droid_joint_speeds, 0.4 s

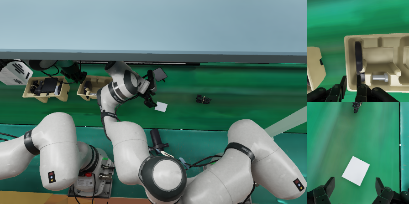R joints -59 -83 98 -109 56 90 95, 338 31 91, -2 -51 -86, -98 -15 11, 77. L joints -71 -77 80 -145 79 93 -31, 407 454 162, 1 8 -100, -11 -99 -9, 23. Camera -106 -1 931, 46 4 -89, 4 -100 -3

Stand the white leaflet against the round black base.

[-0.41, -0.11, 0.14, 0.66, -0.27, -0.42, 0.76, 0.14, 0.44, -0.24, 0.02, -0.13, -0.04, 0.04, 0.70, 0.74]
